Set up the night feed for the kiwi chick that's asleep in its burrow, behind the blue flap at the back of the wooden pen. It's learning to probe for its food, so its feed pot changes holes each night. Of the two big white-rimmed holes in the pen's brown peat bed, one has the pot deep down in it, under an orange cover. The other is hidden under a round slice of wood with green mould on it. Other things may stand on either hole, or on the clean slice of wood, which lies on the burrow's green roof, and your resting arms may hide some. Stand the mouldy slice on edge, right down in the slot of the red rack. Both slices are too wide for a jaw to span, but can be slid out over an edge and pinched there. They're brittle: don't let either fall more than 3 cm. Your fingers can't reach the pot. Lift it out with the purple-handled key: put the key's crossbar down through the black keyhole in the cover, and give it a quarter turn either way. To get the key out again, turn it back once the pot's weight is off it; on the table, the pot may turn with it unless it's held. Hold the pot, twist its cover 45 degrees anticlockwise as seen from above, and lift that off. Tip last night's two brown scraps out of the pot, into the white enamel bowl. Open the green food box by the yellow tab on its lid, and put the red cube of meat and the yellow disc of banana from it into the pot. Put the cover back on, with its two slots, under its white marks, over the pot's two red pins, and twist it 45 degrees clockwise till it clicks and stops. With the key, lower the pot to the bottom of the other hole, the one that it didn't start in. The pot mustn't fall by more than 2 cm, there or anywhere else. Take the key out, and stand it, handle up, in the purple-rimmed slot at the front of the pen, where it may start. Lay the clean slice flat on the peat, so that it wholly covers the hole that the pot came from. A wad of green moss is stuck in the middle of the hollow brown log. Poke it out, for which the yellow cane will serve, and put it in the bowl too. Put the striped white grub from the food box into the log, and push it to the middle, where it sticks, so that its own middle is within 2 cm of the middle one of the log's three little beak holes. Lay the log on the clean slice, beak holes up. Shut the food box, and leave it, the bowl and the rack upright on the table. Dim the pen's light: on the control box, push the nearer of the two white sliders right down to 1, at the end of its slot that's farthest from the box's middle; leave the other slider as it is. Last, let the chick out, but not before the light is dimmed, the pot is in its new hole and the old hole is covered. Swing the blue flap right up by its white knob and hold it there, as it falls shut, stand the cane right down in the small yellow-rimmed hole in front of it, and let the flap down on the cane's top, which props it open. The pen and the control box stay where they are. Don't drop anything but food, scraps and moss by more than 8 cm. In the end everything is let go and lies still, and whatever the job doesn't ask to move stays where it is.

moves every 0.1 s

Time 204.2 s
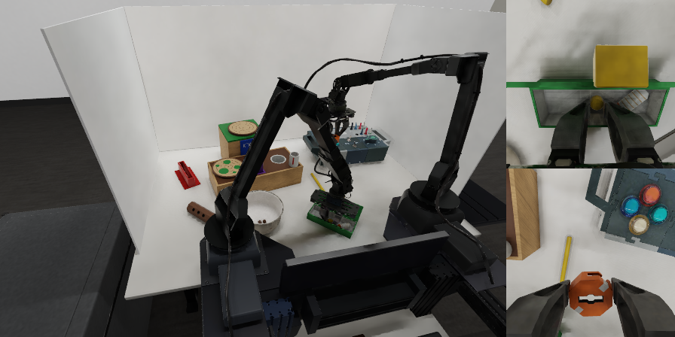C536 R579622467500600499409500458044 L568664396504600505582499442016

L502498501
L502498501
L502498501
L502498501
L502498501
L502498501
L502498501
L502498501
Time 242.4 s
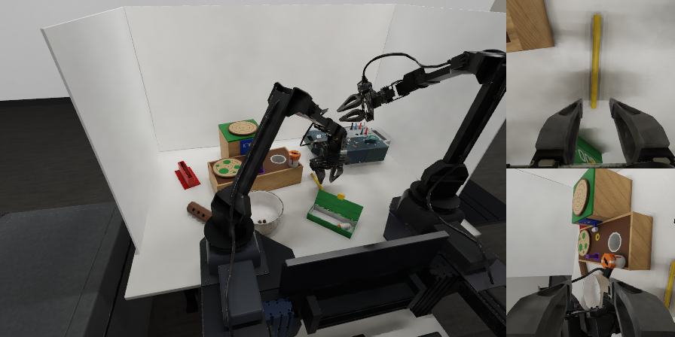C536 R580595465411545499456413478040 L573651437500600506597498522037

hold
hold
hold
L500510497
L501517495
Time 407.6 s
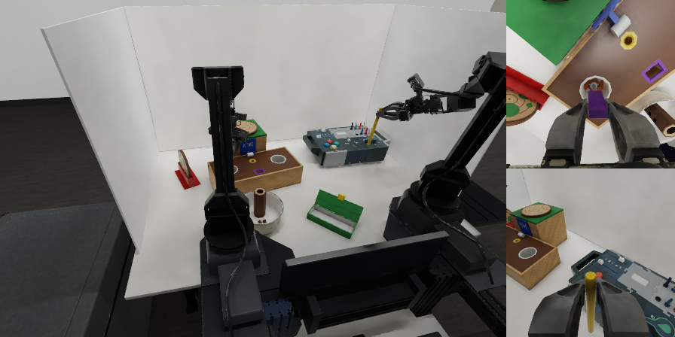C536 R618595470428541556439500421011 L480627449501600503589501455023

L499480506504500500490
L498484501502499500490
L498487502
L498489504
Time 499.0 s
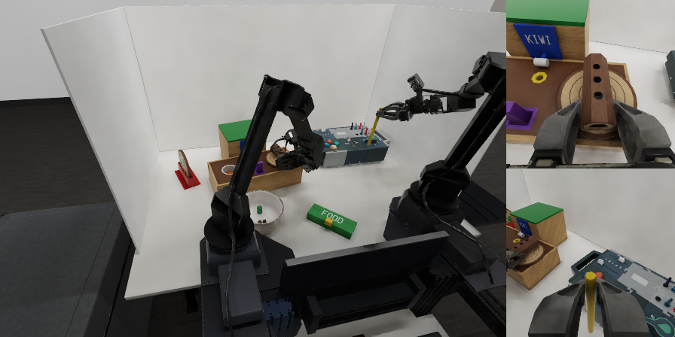C536 R618595470428541556439500421011 L533638458466549580592498540039

hold
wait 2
L500498502501500500522
L501497503501499499522
L501484503502500499519
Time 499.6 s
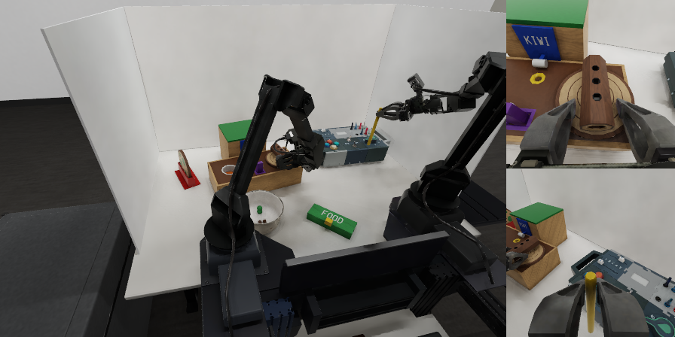C536 R618595470428541556439500421011 L533637458466549581592497540059

L501473503502499498500
L499467505497500496500
L498468507492500494500
L496472509486500492500
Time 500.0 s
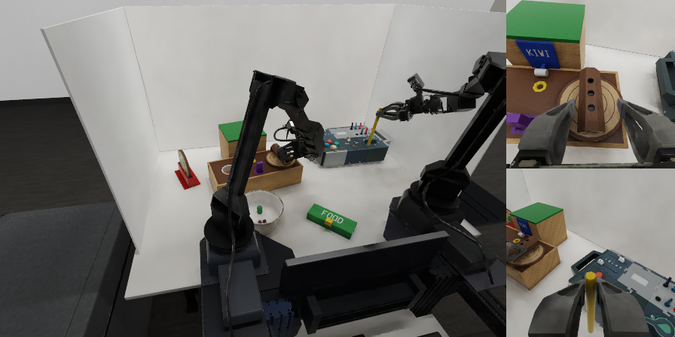C536 R618595470428541556439500421011 L534629459469555578592497539060

L493476510482499491500
L493477510481499490500
L495479510481499489500
L497484507488498491500
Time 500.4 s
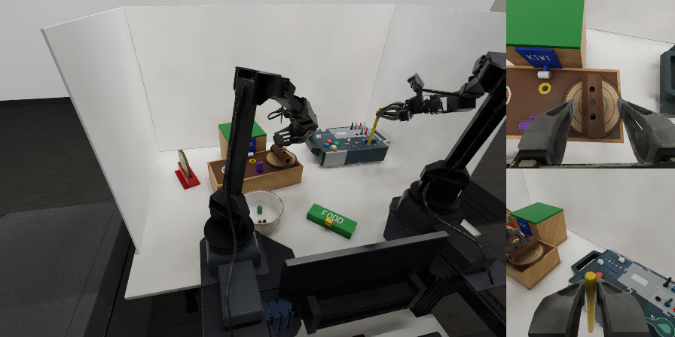C536 R618595470428541556439500421011 L532623462474574563592499539060

L499489505496498494500
L501494502500499497500
L501494502
L501496501
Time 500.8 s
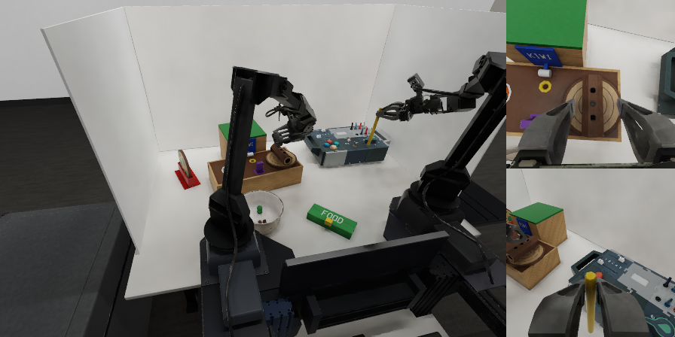C536 R618595470428541556439500421011 L532622462476576560591498540060

L500500500500500499500
L499501500
hold
hold
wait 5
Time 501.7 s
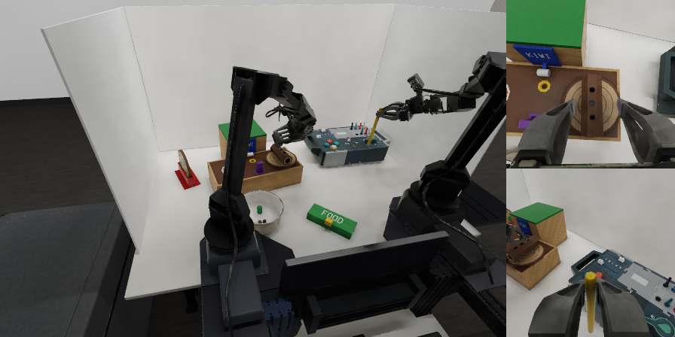C536 R618595470428541556439500421011 L532622462476576560592497540060

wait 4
L500498500
hold
R485498499500498500491 L493494497499503500500
R470495499500497500491 L486490495498505500500
R459493498500495500491 L482486494498506500500
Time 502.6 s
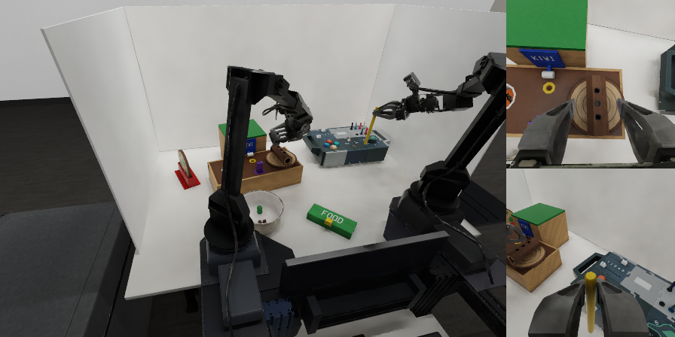C536 R612594471427541554440500420011 L529620461478577560593498537060

R455493497500495500491 L480487493498506500500
R456493497500495500491 L481487492499506500500
R457493497500495500491 L482487492499506499500
R457493497500495501491 L483487492498506499500
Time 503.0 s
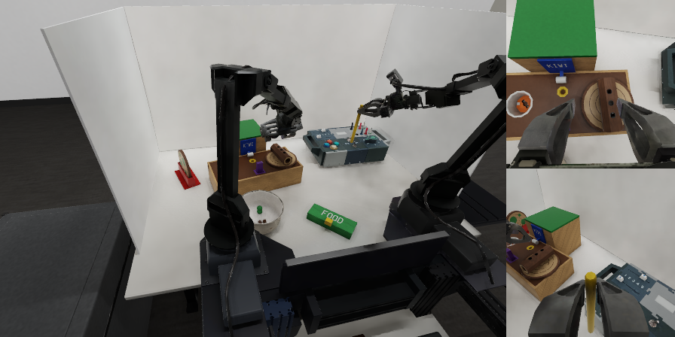C536 R597592470424541549446500416011 L522615459483578560595498530060

R458492498500496500491 L482487493498506499500
R458490499501496500491 L482488493498506499500
R457488500501495500491 L482489492498506499484
R457487501502495501491 L482489493498506499484
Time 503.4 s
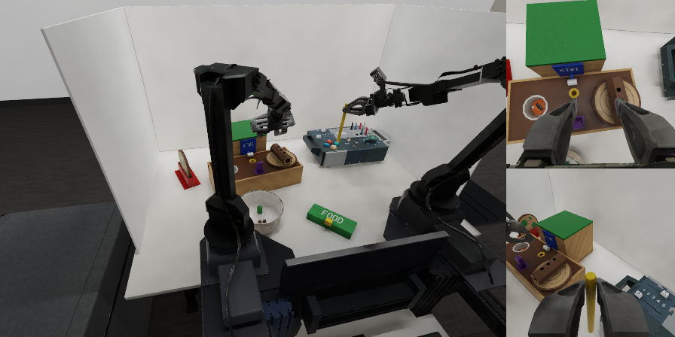C536 R583591469421542545450499413011 L515610456488579560598498522049

R458488501501495500491 L483489493498506499491
R457490501501496500491 L483490493498506499500
R457491501501495500491 L482489493498506499500
R457491501501495500491 L483489493498506499500
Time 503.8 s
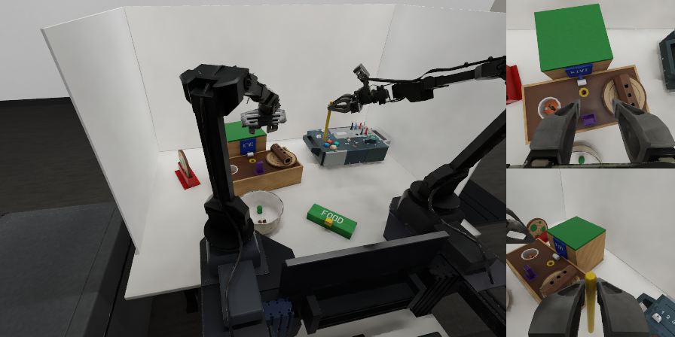C536 R568589468419542540456499410011 L508605453492580560599499514045

R457491502501496501491 L482489492498506499500
R456493501502496501491 L482489492498506499500
R459494501501496501491 L483490493498505498500
R459495500501495501491 L490496496498503498500
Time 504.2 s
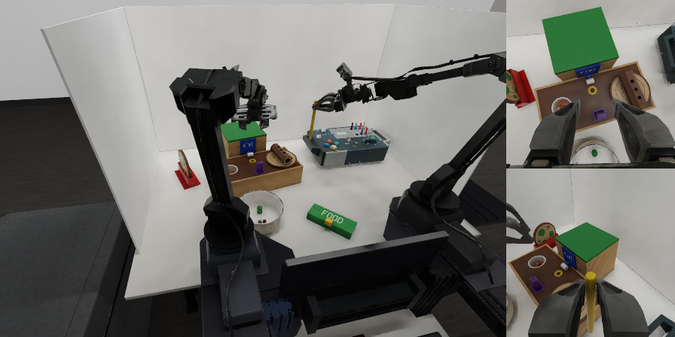C536 R554588468417542536460499408011 L501600451497581559600499507045

R457495501501495501491 L497501499
R467495500501497500491 L502503500
R469496500501497500491 L503504501
R470497501502497500491 L502504501
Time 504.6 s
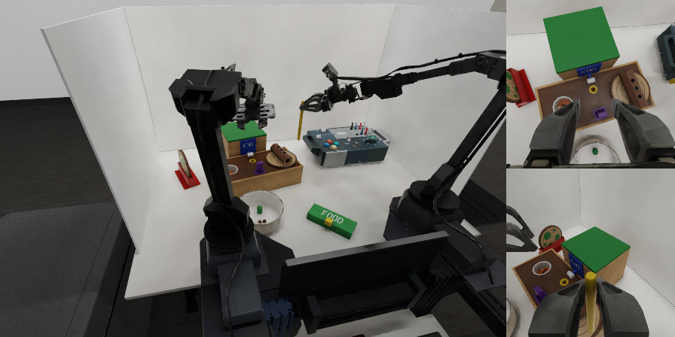C536 R543589468415543532464499407011 L500600450498581559600498507045

R469498500502496501491 L502504501
R478496500502497501491 L502504501
R482495500 L502504501
R483494501502499501491 L502504501
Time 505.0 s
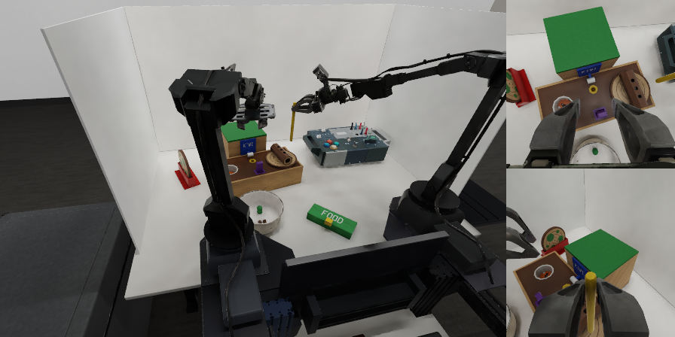C536 R536590468415543530466499406011 L500600450498581559600498507045

R482495500 L502503501
R484495499502498501491 L502503502
R487494500 L502503501
R488493500502498501491 L502503502
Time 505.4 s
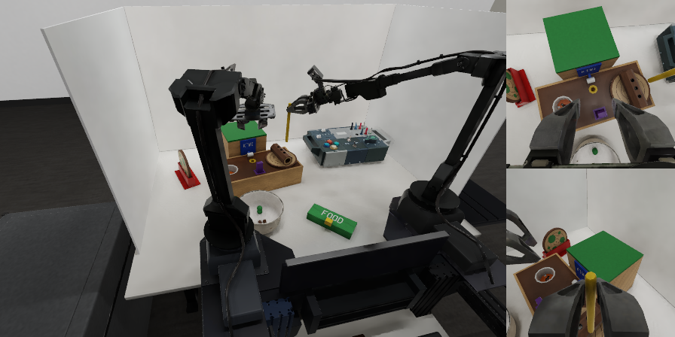C536 R532591468414543529468498405011 L500600450498581559600498507045

R488493500502498501491 L502503502
R487494499502498501491 L502502502
R489493499 L502503501
R492492499 L502503501
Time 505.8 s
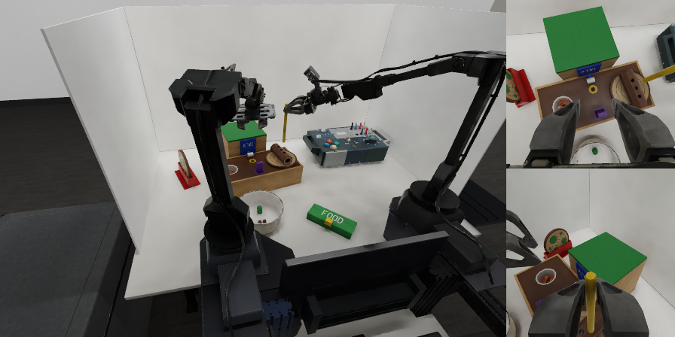C536 R529591468414543528469499405011 L500600450498581559600498507045

R494492499 L502504501
R496492500 L502503502
R496492500 L502503502
R496492500 L502503502
R497493500 L502503502
R497493500 L502503501
R497492499 L502504501
R497492499 L502504501
R497493500 L502503502
R496492500 L502503501
R497492500 L502503501
R497493500 L502504501
R497492499 L502503502
R497493500 L502503502
R496492500 L502504501
R496491500 L502504501
R497492499 L502504501
R497492499 L502503502
R497492499 L502516509498497500500
R497492499 L502529516496493499500
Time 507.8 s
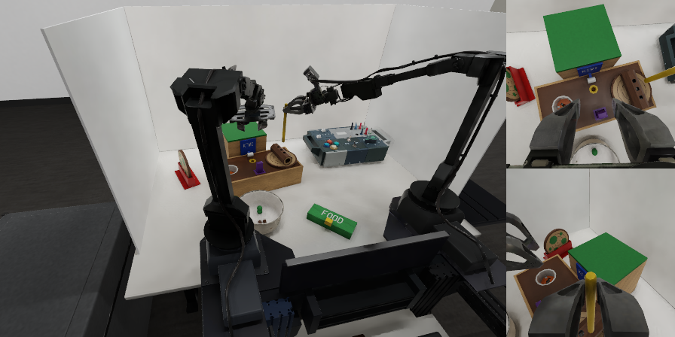C536 R529591468414543528469499405011 L500603451496582557599497510045

R497492499 L503528516497494499500
R497492499 L503527520497494499500
R498494500 L504530523497493499500
R499495500 L504525520497494499500
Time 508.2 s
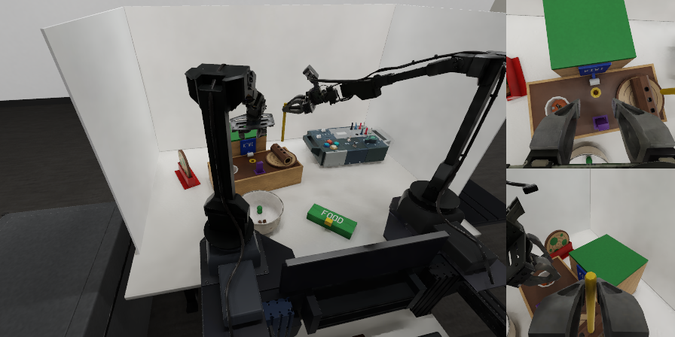C536 R528590468414542528469499405011 L500614456492585552598497520045

R499496501 L504527521497494499500
R500496500 L504530523497493499500
R500497500 L504527520498494499500
R500498500 L504523519498495499500
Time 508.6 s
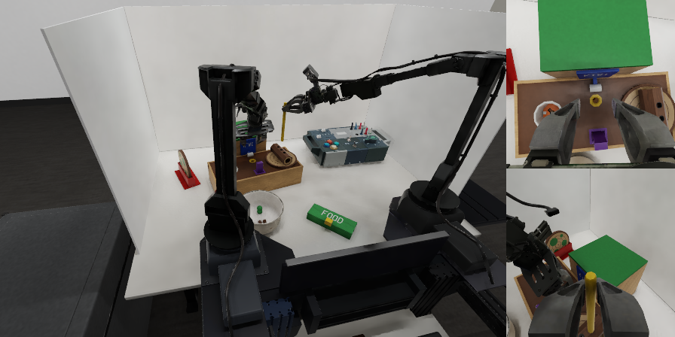C536 R528590468413542528469499405011 L500624462489587547596497529045

R501498500 L504521518498496498500
R500498500 L504521517498496498500
R500498500 L503517516499496499500
R500498500 L502511513500496499500
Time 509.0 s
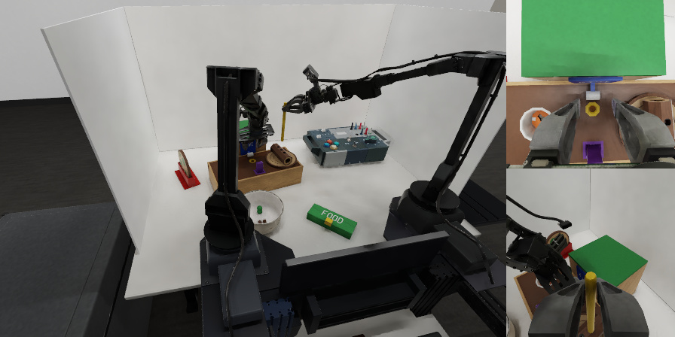C536 R528590468413542528469499405011 L500631466488589544594497533045

R500498500 L502505509
R500498500 L501501506
R501498500 L501499505
R500498500 L502499505
R500498499 L501502501500500500500
R500498499 L500503499499500500500
R500497500 L500506497
R500498500 L500508494498500500500
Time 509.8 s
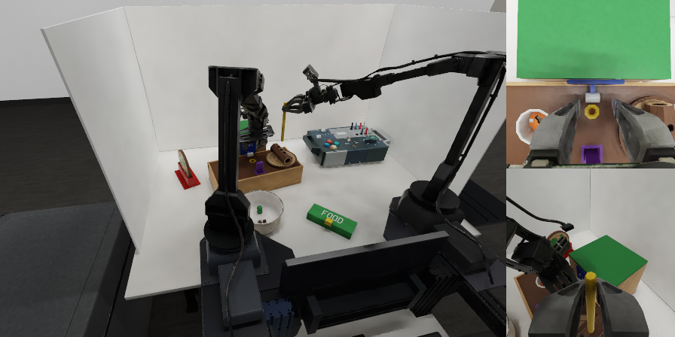C536 R528590468413542528469499405011 L500632467487589543594497535045

R500498500 L499508493497500501500
R500498500 L499508493
R500498500 L499507494
R500498500 L500506496
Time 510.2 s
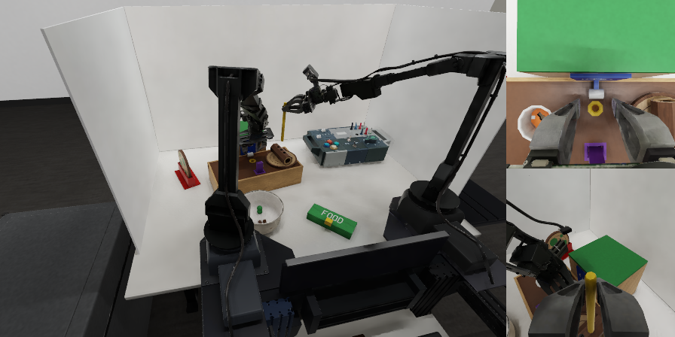C536 R528590468413542528469499405011 L500634465486590542594498534045

R500498500 L501504499
R500498500 L501503499
R500498500 L501503499
R500498500 L500503499
L501503499
L501502500
L501502500
L501502500
L501502500
L501502500
L501502500
L501502500
L501502500
L501502500
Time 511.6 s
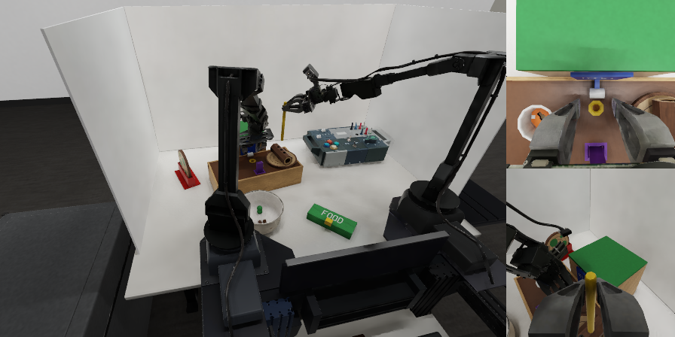C536 R528590468413541528469500405011 L500634464486590541594498535045

hold
hold
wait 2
L500505504
L500510508
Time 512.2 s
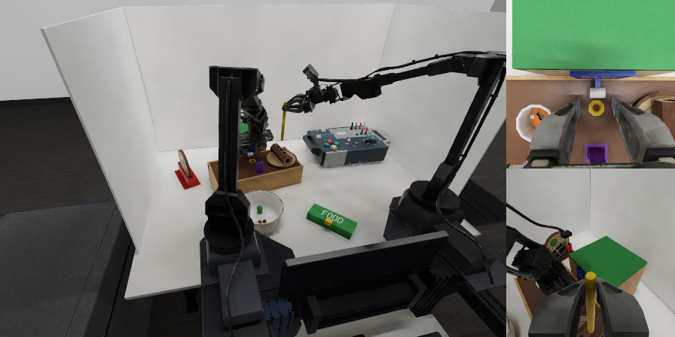C536 R528590468413541528469500405011 L500636464486590540594499535045

L500508509
L499506510
L497505509
L497505508
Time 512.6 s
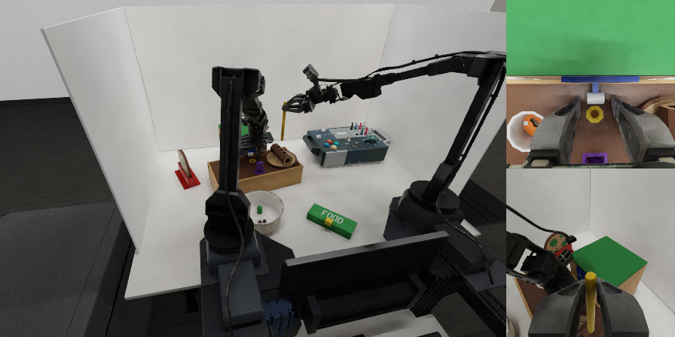C536 R528590468413541528469500405011 L500640466487591540594499534045

L497505508
L497503507
L497500506
L498498505
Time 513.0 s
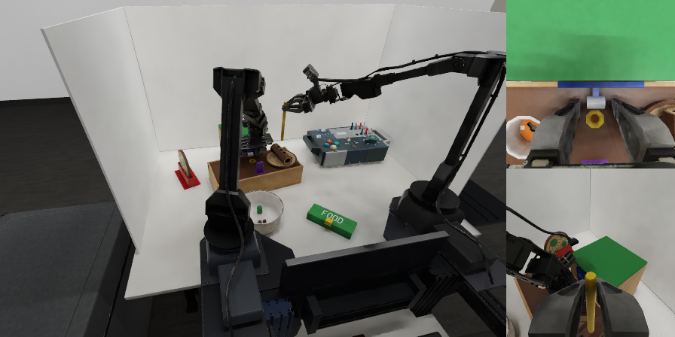C536 R528589468413541528469500405011 L500641467487591540594499534045

L498497504
L498496504
L498498502
L497500499
L497501499
L497500499
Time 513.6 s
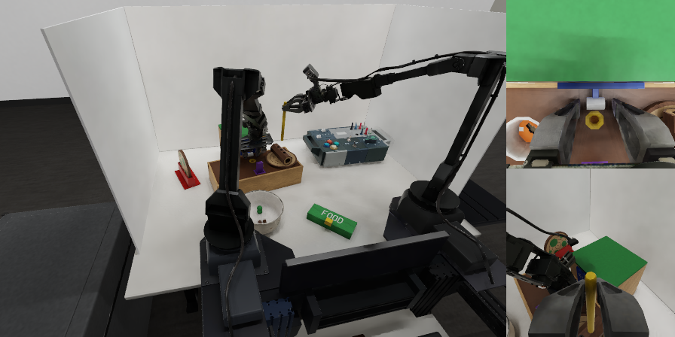C536 R528589468413541528469500405011 L500642468487590541594498534045

L497500499
L497499499
L497499499
L497499499
L497499499
L497500499
L497499499
hold
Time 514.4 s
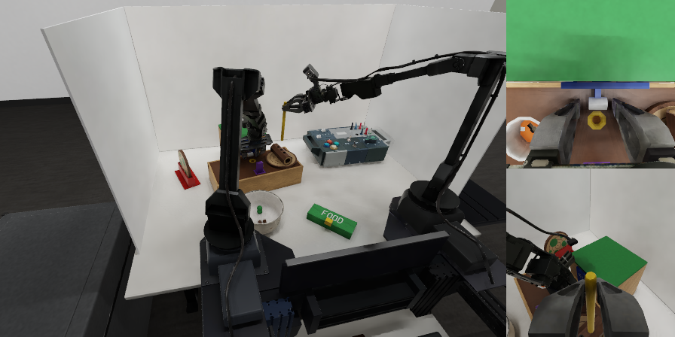C536 R528589468413541528469500405011 L499642467486590541594498535045

hold
L501498501
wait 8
L500498500500500500493
L500499500500500500493
L500500500500500500486
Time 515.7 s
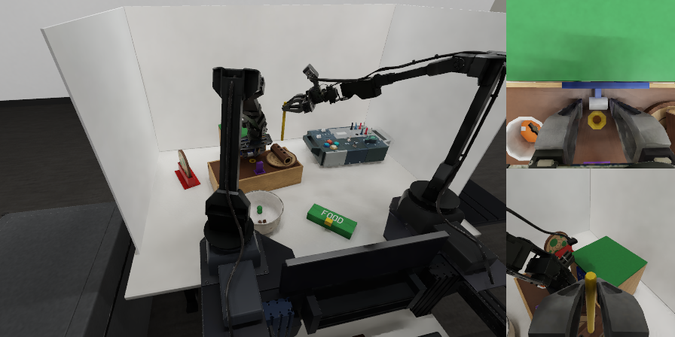C536 R528589468413541528469500405011 L499642467486590541594498535036

L500500500500500500486
L500500500500500500486
L500500500500500500486
L499500500499500500486
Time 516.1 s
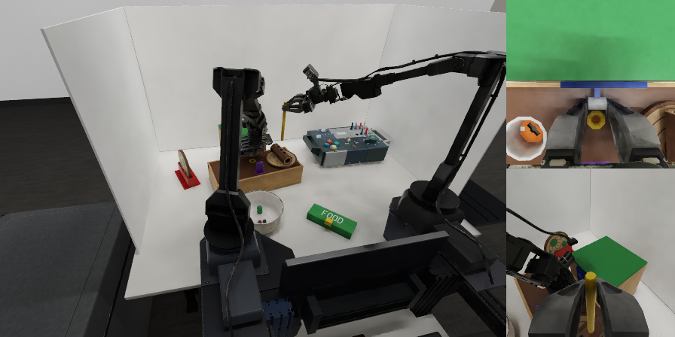C536 R528589468413541528469500405011 L499642467487590541594498534023

L499500500500500500493
L499499501500500500493
L499500500500500500493
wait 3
L501496494496500498490
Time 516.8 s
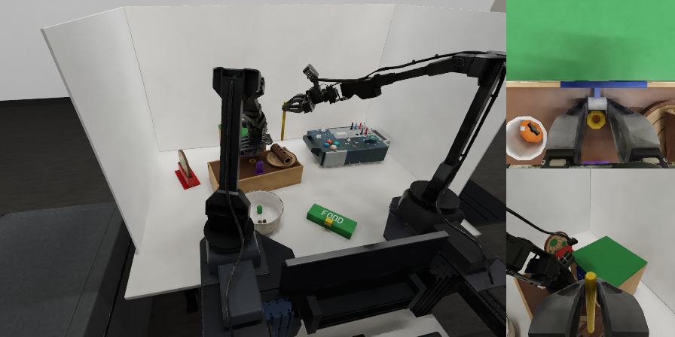C536 R528589468413541528469500405011 L499642467487590541594498534023

L503491487492500497490
L504487484490500497490
L505485485489499497490
L503483487489500497490
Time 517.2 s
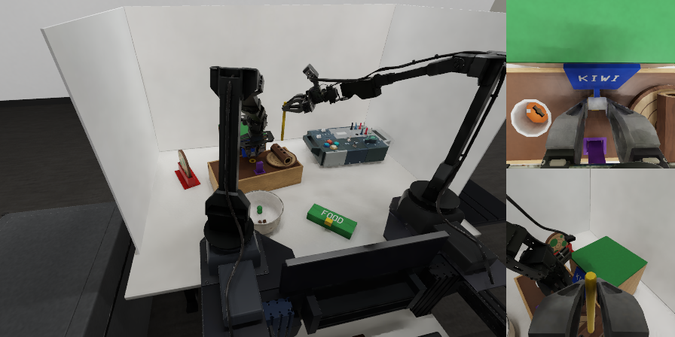C536 R528589468413541528469500405011 L501637462491595530594498534023

L503482489489500496490
L502480492489500496490
L501479493488500496490
L500478496488500496490
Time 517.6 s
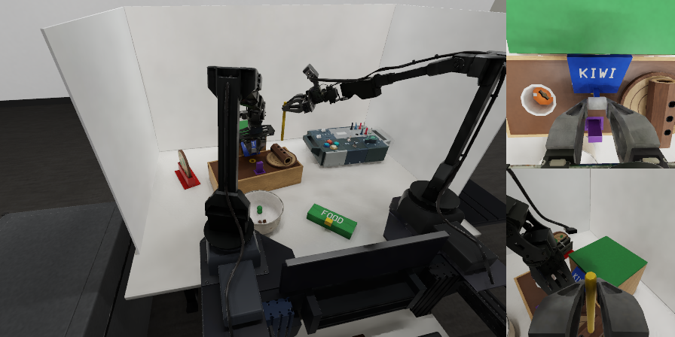C536 R528589468413541528469500405011 L503630459496598517594498535023

L499477498489500496490
L498477501489500497490
L497478503489500497490
L496480506488500496490
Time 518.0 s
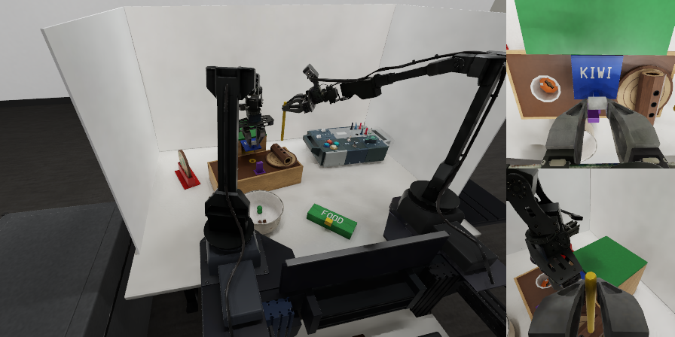C536 R528589468413541528469500405011 L502622459500600506594498535023

L496482508488500496490
L495483510488500496490
L494484512488500497490
L494485515488501497490
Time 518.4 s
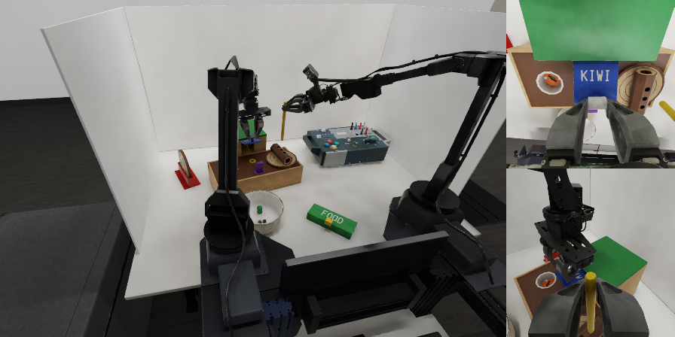C536 R528589468413541528469500405011 L501615462505600492594498535023

L493486516488500496490
L492489517489500496490
L493493516491501497490
L494494514493501498490
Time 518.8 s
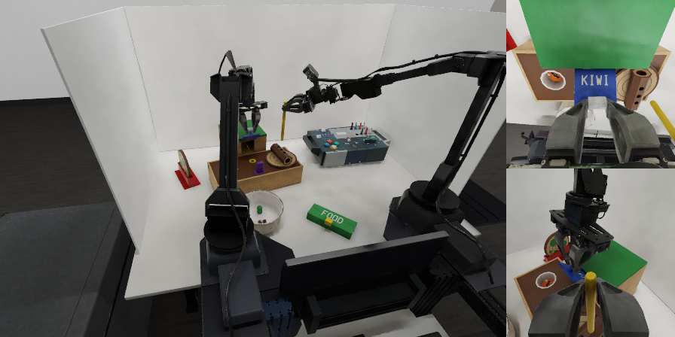C536 R528589468413541528469500405011 L499612467509597480594499535023

L495497509496501499490
L496499508496501499490
L496499509496501499490
L495500509496501499490
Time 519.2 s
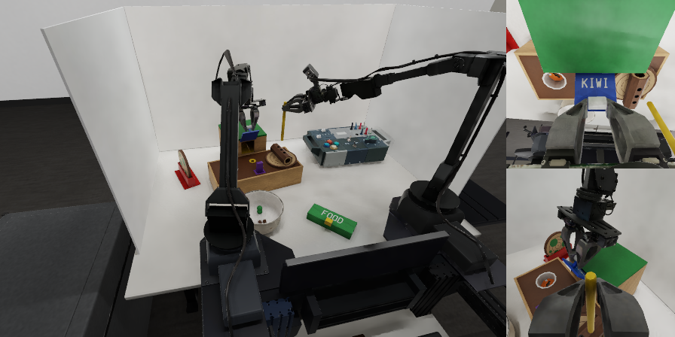C536 R528589468413541528469500405011 L498611470511596475594499535023

L495500509496501499490
L496500509496501498490
L497500506497501499490
L498501503
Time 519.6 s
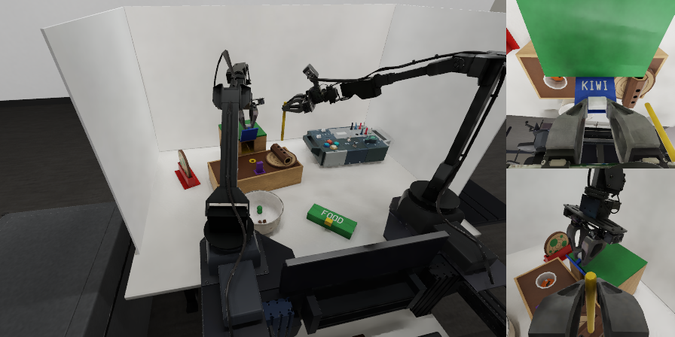C536 R528589468413541528469500405011 L497611472512595471594499535023

L498501502
hold
hold
hold
